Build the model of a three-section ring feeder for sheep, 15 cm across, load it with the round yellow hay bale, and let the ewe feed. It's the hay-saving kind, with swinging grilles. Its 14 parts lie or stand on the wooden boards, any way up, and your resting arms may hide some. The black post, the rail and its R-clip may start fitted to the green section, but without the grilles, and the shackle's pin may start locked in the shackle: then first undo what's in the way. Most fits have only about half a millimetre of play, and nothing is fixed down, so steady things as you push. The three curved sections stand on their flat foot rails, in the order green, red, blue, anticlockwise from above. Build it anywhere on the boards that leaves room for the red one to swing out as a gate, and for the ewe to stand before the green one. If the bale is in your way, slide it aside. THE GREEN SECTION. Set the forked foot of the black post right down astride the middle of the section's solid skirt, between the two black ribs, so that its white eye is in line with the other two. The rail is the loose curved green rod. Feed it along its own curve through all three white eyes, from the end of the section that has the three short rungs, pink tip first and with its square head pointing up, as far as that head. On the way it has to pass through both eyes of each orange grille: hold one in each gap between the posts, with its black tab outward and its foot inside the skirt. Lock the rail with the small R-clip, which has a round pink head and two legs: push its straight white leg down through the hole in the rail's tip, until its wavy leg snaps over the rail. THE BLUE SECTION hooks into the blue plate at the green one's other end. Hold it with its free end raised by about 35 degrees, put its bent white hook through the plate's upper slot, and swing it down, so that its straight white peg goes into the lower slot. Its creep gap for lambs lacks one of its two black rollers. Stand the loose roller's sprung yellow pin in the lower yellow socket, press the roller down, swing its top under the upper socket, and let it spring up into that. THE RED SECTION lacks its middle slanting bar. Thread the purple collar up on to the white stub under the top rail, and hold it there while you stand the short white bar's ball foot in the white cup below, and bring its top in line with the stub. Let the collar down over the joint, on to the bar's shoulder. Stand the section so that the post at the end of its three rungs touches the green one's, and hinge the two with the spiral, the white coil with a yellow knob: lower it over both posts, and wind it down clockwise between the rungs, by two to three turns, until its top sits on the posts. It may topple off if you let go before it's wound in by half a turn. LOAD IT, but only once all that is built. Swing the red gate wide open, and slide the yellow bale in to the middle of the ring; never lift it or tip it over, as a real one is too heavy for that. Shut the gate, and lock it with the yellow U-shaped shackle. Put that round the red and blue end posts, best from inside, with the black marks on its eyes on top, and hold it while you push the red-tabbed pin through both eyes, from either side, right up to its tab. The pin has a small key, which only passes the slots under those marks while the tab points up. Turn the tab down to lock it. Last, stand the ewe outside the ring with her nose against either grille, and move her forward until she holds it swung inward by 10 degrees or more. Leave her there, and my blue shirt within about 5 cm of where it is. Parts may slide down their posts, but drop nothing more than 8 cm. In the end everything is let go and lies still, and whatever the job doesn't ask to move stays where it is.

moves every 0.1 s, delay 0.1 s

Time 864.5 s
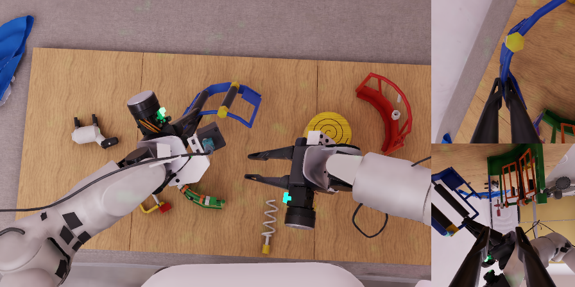C579 R513723283419558510483494402027e578675260 L495724305544564564541549423006e443695249

L498501499
hold
hold
hold
L500500498499500500495
L499499496
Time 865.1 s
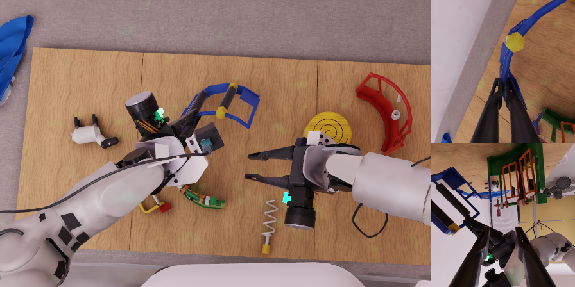C579 R513723283419558510483494402027e578675260 L494725305544564563541549423006e442695249

L498499496
L498499497
L499500498497499500495
L499500499495499501495
L500500501493500503495
